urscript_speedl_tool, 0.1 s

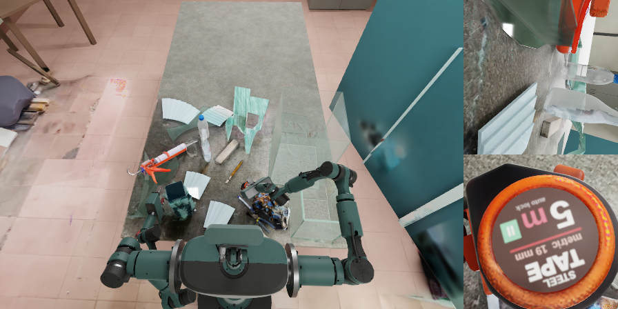R 79 1260 579, -28 87 41, 83 0 56, 67. L -399 1258 543, 6 38 92, 0 -93 38, 86. Camera 1357, -1 85 53, 100 1 0

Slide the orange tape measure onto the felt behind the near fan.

speedl(in_tool([0.107, -0.062, 0.083, -0.07, 0.04, -0.02]), a=5) # right
rq_move(176) # right
speedl(in_tool([0.000, 0.000, 0.000, 0.00, 0.00, 0.00]), a=5) # left
rq_move(0) # left
